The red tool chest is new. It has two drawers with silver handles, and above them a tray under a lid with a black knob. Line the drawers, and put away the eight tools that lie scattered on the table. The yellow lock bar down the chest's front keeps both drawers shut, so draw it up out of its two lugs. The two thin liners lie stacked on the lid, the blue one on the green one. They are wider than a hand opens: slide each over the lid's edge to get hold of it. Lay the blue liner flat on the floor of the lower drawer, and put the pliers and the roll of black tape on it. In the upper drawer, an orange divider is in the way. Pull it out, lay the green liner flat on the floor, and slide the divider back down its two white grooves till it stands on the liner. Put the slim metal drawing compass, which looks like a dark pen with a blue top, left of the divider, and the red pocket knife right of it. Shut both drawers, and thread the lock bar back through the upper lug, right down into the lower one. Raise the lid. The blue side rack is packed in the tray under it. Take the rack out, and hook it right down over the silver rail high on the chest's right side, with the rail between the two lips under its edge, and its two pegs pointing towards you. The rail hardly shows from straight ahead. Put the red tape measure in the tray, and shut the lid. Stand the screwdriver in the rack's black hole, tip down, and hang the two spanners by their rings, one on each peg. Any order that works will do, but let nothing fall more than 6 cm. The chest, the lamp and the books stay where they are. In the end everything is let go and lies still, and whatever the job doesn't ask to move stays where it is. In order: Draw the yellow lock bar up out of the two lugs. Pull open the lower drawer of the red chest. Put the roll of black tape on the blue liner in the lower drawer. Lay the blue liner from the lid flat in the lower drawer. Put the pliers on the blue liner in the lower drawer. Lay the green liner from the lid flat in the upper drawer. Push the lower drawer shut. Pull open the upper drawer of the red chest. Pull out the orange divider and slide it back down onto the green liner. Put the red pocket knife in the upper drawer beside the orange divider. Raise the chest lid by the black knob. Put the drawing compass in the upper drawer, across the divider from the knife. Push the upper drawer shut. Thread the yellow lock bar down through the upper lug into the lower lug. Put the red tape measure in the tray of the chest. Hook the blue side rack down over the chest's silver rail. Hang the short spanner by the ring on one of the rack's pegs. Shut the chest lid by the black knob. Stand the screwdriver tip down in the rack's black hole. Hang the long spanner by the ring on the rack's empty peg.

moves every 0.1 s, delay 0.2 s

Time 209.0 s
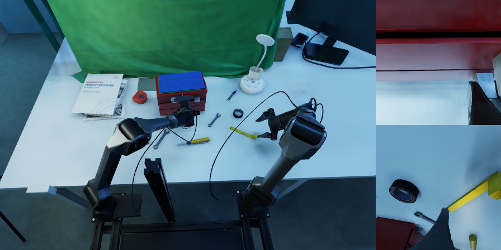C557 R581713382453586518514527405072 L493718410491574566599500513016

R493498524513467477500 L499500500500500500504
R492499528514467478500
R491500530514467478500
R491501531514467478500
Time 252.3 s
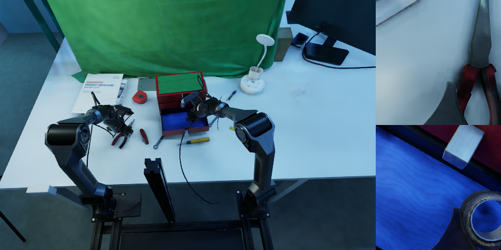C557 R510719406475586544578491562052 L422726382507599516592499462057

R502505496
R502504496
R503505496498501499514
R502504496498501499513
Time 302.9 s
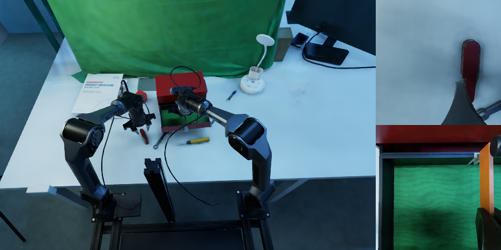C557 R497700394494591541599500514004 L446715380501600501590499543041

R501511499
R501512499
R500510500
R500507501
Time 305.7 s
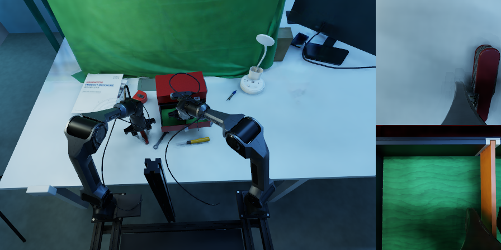C557 R497706395494591541599499515024 L445726379501600500590500544041

R499455510529500504500 L502504503
R498459512533500505500 L502503502
R498467511530499505516 L502503502
R498472510527499505516 L502503502
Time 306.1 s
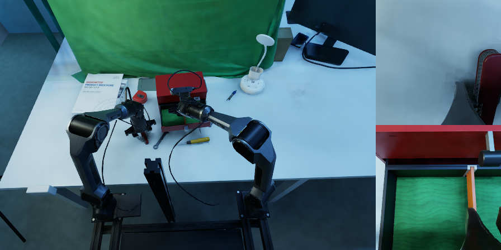C557 R498694398492575565599498514029 L445727379501600500590499544041

R498480513519499504508 L501502502500500500460
R498487516513500503500 L501501501500500500460
R497496521507500501500 L501500501500500500474
R498506524503500500500 L501499501500500500482
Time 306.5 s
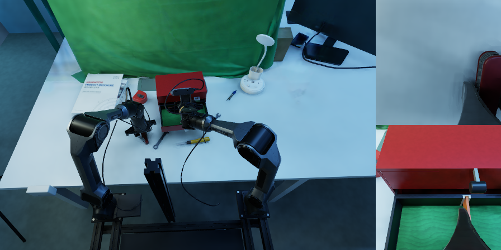C557 R496689401488560579599500515040 L445728379501600500589499545019

R500509526 L500500501500500500482
R500507524 L500500501500500500482
R500501517
R500496511
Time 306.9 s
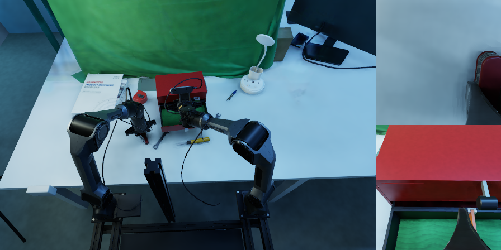C557 R496694407488560579599499516040 L445728379501600500589499545019

R500493507
R501492506
R501492505
R502493505
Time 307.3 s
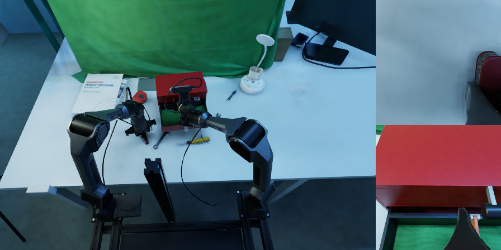C557 R495695409487560579599499516040 L445728379501600500589499545019

R502494504
R501496503
R500497502501501500468
R500498501501500500468
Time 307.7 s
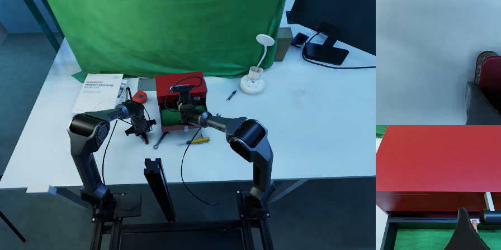C557 R495694410487559580599500516040 L445728379501600500589499545019

R500500500500500500483
R500501499500500500493
R500501499500500500493
R500501499500500500493
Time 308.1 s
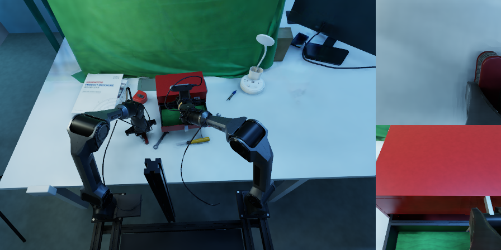C557 R495693410487558580599500516016 L445728379501600500589499545019

hold
hold
hold
hold
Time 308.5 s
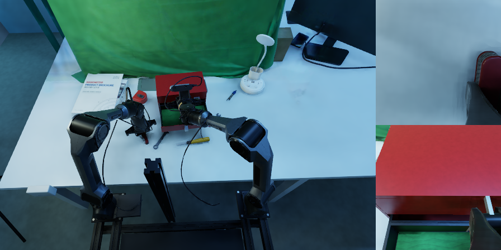C557 R495693410487558580599500516016 L445728379501600500589499545019

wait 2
R500491498502500500490 L501491500
R499481497504500500490 L501482499
R499464500507500501490 L500470510503496498490
R500448504510500501490 L498460521506491497490
R500435512513501502490 L498455534510486495490
R500430519514501502490 L497456540512482493490
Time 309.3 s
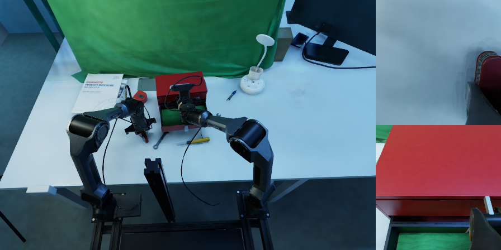C557 R495687411487555583599500516016 L445721384502600503587497549019

R498433526514500502490 L497457542512481492490
R498438531514500501490 L498457543512480492490
R498448535513500501490 L498457543512480492490
R497454538512500501490 L497459542512480492490
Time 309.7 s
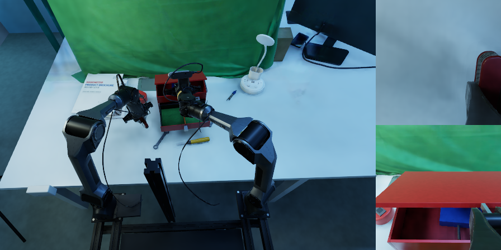C557 R493668420486541590599500515016 L444708399506598518575483564019

R497462540511500501490 L498465537510482493490
R497469539510500501490 L498470533508484493490
R497477531508500501490 L498477524506488495490
R498484528507500500490 L498483516505492497490
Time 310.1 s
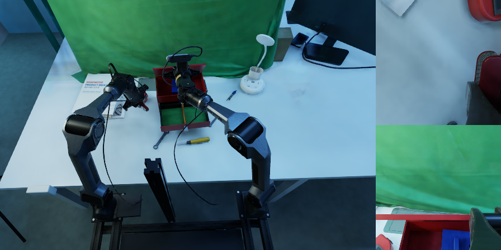C557 R492658432486531594599500515016 L443699410508595529561472574019

R498488526506499500490 L499487511503494498490
R498490523506499500490 L499489509503495498490
R498493520505499500490 L499490507503496498490
R498494517504500500490 L499491505502497499490
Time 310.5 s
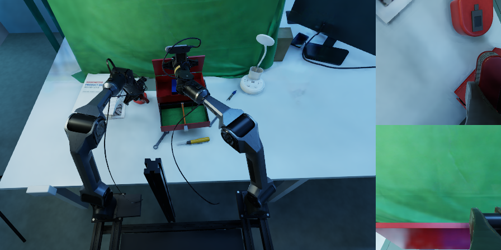C557 R490654440486525596599500515016 L443696415508594534554467578019

R499496514 L499492504
R499498512502499500490 L499493503
R499499510502499500490 L498494501
R499500509 L499494501
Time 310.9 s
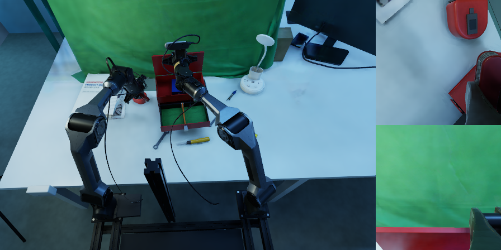C557 R490653446486521597599500515016 L443695416509594534552466578019

R499500510502499500490 L499494501
R499500509 L499494501
R499501506 L499495501
R500501504 L499496500
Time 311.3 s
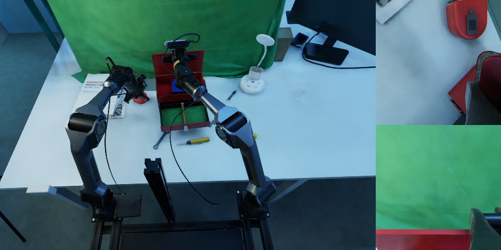C557 R489652448485519597599500515016 L442694416508593535552466579019

R500501502 L499496500
R500501502 L499497500
R500501502 L500497500
R500501502 L500497500
R500501502 L500498500
L500498500
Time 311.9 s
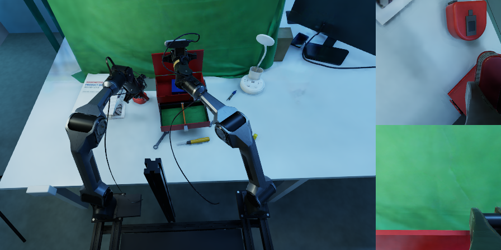C557 R489652449485518597599500515016 L442694416508593535552466579019

hold
hold
hold
hold
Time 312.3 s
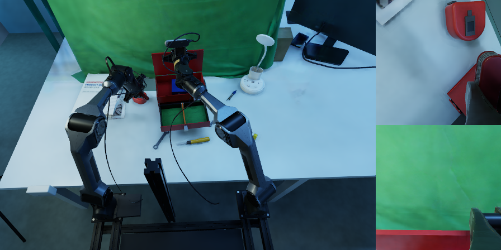C557 R489652449485518597599500516016 L442694416508593535552466578019

hold
R500501500500500500525
R500501500500501500525
R500501500500501500517
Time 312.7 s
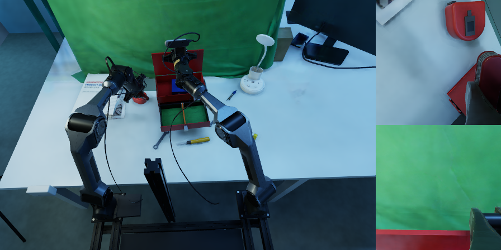C557 R489653450484519597599499516031 L442694416508593535552466578019

R499499498
R499496497
R499496497
R499497498
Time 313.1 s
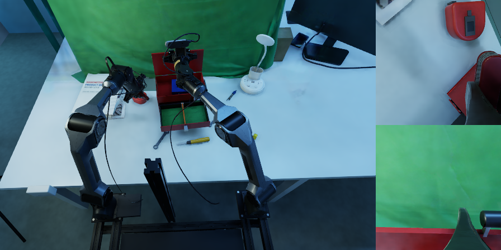C557 R489654450485519597599499516040 L442694416508593535552466578019

R500497498
R500497498
R500496489
R501495480
R504494465497502501500
R506494454494504502500
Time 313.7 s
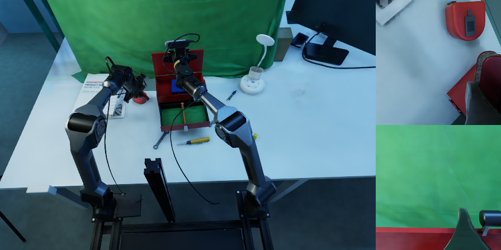C557 R489653447485518597599499516040 L442694416508593535552466578019

R516504461491507503500
R525514471489509504500
R540535489484513505493 L502490495500502500490
R552549501481516505493 L504479490500505500490
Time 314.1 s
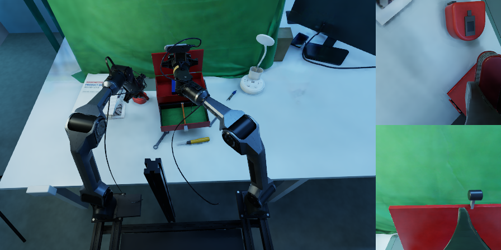C557 R494651433491526596600503509038 L442694416508593535552466578019

R560557510479517506500 L521473481500510500490
R564559513479516505500 L539471474500514500490
R563560514480516505500 L562481470499517500490
R561563514480515504500 L576491469499518500490
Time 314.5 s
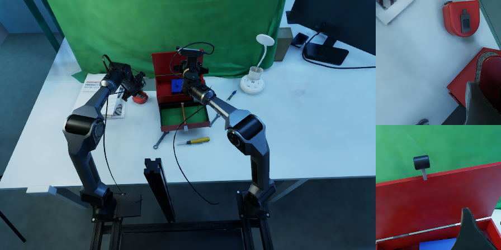C557 R510664435504542590599509491034 L446686413510593535557466575019

R560566514480515504500 L581499470499517500490
R560566513479514504500 L582503471499516500490
R560564513480514505500 L581508472499515500490
R559560514481514505500 L580511472498515501490
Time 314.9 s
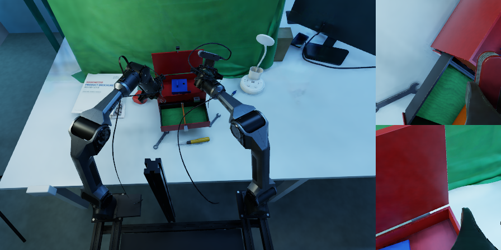C557 R530682440517561578596510472034 L472682404518592534570464561019

R559557514481515505500 L574520478498516501490
R558557513481515505500 L568529484498516502490
R556555512482514506500 L547535493499513502490
R554553510483513506500 L531537499499510502490
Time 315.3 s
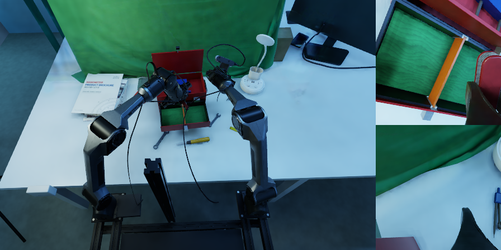C557 R551703446527578557587505451034 L499687398524593529581464547019

R542543507486510505500 L516525501499506501490
R532533504489507504500 L510513501500504500490
R517520501493504502500 L507506499
R507511500496501502500 L507504499
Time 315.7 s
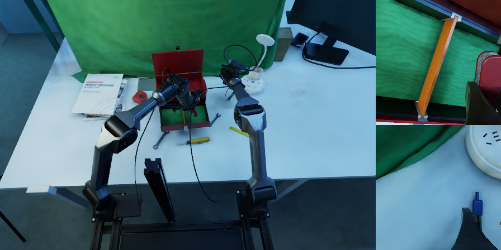C557 R564714448530585543581501441034 L503694398523593527584467543019

R502506500 L507504499
R501505500 L506504498
R502505499 L505504498
R502506499 L504504498
